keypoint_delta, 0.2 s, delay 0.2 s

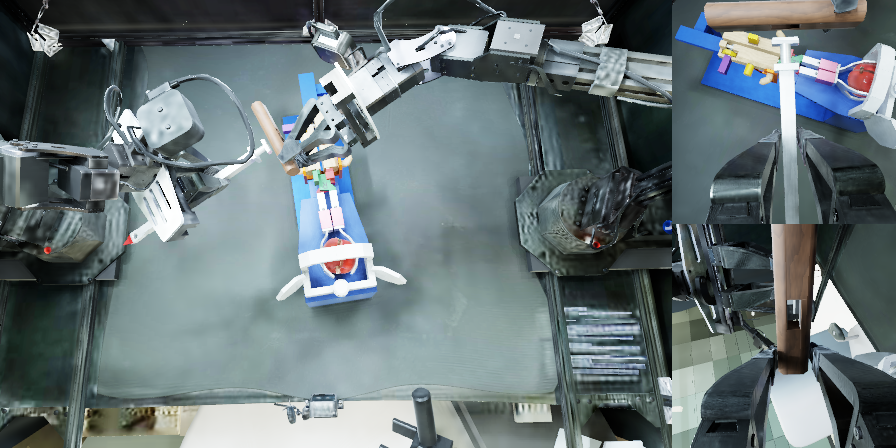R -52 490 209, -83 30 -47, 28 95 10, 23. L -148 522 195, 59 75 30, 49 -4 -87, 11. Camera 812, 1 97 25, 100 -1 0

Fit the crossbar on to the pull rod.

R500500500507523502493478498 L503486504502494508513494489
